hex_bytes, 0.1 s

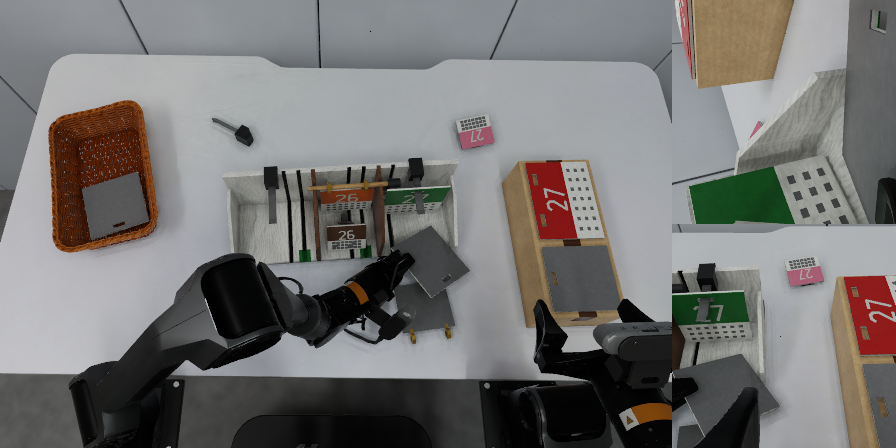R 312 586 117, -2 48 87, 100 1 1, 100. L 133 821 251, 73 38 56, -30 92 -23, 4. Camera 877, 1 93 37, 100 -1 0

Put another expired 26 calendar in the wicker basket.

8008008008008008000007FC7B47A9800800800FFF
